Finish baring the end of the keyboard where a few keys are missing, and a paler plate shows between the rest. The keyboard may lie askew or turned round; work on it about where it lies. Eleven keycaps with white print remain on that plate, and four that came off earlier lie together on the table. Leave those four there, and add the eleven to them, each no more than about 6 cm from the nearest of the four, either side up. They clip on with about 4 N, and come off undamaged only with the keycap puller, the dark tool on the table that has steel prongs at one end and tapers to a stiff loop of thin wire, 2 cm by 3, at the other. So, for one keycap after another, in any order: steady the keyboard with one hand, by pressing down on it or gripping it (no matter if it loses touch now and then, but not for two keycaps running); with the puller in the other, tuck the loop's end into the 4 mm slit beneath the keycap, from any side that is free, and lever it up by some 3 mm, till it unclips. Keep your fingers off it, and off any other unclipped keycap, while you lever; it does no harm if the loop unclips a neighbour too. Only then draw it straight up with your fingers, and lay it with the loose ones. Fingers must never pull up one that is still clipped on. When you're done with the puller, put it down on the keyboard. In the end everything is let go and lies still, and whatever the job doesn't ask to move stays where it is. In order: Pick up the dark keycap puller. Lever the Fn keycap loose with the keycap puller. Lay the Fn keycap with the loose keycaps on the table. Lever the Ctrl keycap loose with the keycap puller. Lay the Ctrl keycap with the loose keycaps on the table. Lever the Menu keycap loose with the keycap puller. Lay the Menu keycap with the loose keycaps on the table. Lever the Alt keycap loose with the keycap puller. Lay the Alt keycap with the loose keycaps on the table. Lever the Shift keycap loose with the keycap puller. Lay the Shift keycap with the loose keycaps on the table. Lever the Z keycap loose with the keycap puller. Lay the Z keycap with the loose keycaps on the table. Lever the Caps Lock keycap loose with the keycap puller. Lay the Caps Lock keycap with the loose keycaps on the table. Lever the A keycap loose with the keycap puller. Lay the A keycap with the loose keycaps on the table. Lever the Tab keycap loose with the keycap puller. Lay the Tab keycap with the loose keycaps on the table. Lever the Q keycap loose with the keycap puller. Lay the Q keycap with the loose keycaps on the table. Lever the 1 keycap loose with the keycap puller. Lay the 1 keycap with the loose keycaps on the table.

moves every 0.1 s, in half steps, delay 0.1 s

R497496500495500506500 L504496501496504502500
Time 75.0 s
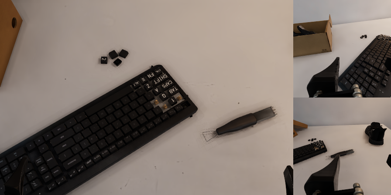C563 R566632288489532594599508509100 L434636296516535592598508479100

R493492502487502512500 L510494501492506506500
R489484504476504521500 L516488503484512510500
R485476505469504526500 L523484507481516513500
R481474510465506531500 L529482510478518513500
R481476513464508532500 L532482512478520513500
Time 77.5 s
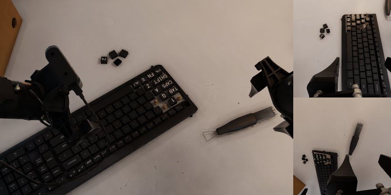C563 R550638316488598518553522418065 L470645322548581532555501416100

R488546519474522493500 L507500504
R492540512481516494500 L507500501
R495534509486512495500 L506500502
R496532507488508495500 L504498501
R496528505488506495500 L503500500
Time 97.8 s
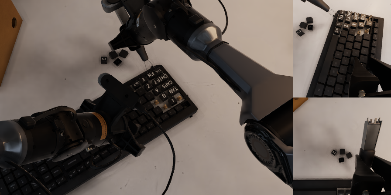C563 R490652367471585545584500554024 L490659318538582542574500433027

R496496502 L491512492496500505500
L491512492496500505500
L492512493498500506500
L492512493498500506500
R499494502 L491512492
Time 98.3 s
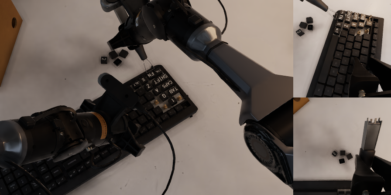C563 R489651367471584546584500554024 L490659318538582542574500433027

R499490502 L494512492496500505500
R500476500502500501490 L495504496496500505500
R504468495502500501490 L498494499496500505500
R517462499502504501490 L502484501496500505500
R529454504502506501490 L502476504498500506500
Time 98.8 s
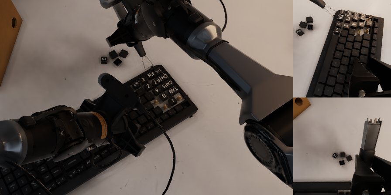C563 R489648368470583547584500554024 L490659318538583541574500433027

R552464517502510501490 L509470524494506510500
R574478531498514499490 L513464543491512513500
R585490537497518497490 L520458555491514511500
R589494538496518499490 L524458569493514508500
R586492536497518500490 L531456580495512506500
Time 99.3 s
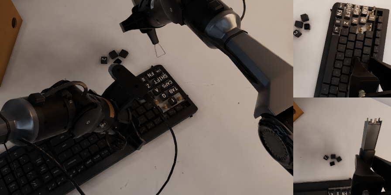C563 R498643373473582551588499548024 L490659320528592528568502427027

R582490535497516500490 L529456585498510506500
R583490533499518502490 L531458583498512506500
R583492530499516502490 L529460582498512506500
R578492526497516500490 L528460578499512504500
R558494516497512500490 L522460562503506500500
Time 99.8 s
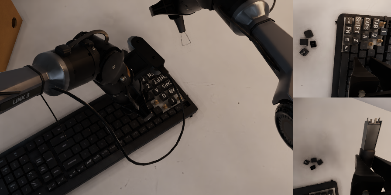C563 R514643381479582554593499538024 L493659332520597516561501421027

R547494510497510500490 L520464555504506498500
R542496507499508502490 L520464553505504497500
R542496507499508502490 L519464554505504497500
R540496506499508502490 L519466551505504497500
R533494505499506502490 L517468547507502495500
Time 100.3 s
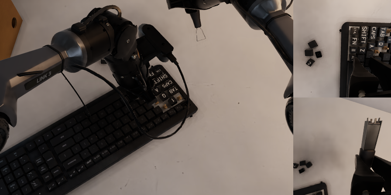C563 R523643384482582555595499532024 L494659337515598509556499417027

R527492505 L515468543508502494500
R524492503499504502490 L514470542510500495500
R524492503 L514470542510500495500
R523494504499506502490 L514472542510500495500
R521494503 L512472540510500495500
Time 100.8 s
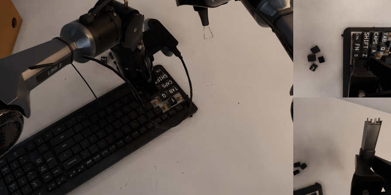C563 R527643385484582555596499529024 L496659340513599506554498416027

R516494500 L511472536510500495500
R511494499 L511470533511500494500
R508494499 L508470534512498492500
R508494499 L508470534512498492500
R507494498 L509470532512498492500
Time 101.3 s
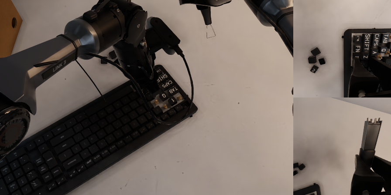C563 R528643386484582555596499529024 L496660341512599505553497415027

R508496497 L509470532512498492500
R507496498 L509474529512498492500
R505496497 L508476521511500494500
R503496497 L507482514507500495500
R500496497 L506486505
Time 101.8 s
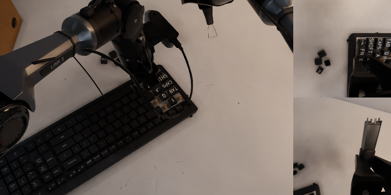C563 R529643386484582555596500528024 L496658344515599508554499416027

L503488503
L500492500
L500494500
R498504499
R498504499
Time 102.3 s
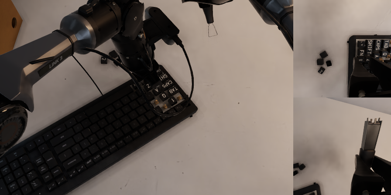C563 R529642386484582555596500528024 L497657345515598510554500416027

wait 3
L515504508
L526508515501500498500
L528512517
L517526502
L507534492493500505500
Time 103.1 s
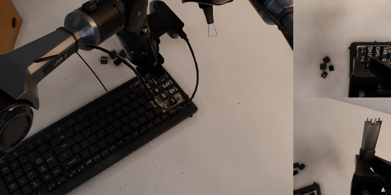C563 R529642386484582555596500528024 L500656348518598513554501416027

L502530491493500505500
L504524493495500506500
L504518493496500505500
L504516493
L502514491
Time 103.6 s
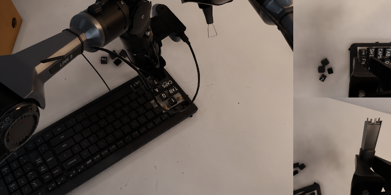C563 R529642386484582555596500528024 L500658348517598512553501415027

L501514493
L501512493496498502495
L500508494496498502495
L500504497499498502495
L500502497499500502495
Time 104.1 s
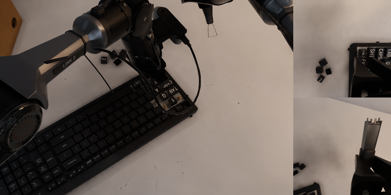C563 R529642386484582555596500528024 L501659348516598510554500416022

L498502499500500500495
L497502500500500500495
L497502500500500500495
L497502500500500500495
L499502502500500500495
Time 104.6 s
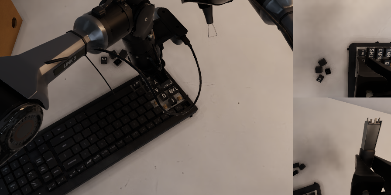C563 R529642386484582555596500528024 L501659347515598510554500416014

L499502502500500500495
L499502502500500500495
L499496502501500498508
L500490503
L502488504
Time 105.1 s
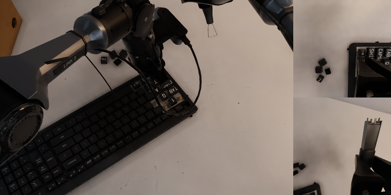C563 R529642386484582555596500528024 L501659347515598510554500416013

L503486505
L503484505503500497500
L503482505
L503482505
L503482505
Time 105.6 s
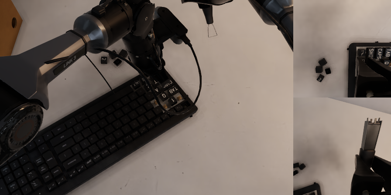C563 R529642386484582555596500528024 L501659347515598510554500416014

L503480505
L502478507
L503476505
L503476505
L503476505
L503478505505500497500
L502478507505500497500
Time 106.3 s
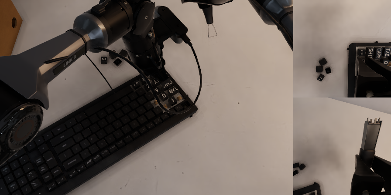C563 R529642386484582555596500528024 L501659347515598510554500416014

L503478505505500497500
L503480505
L503482505
L503488505
L502492504
hold
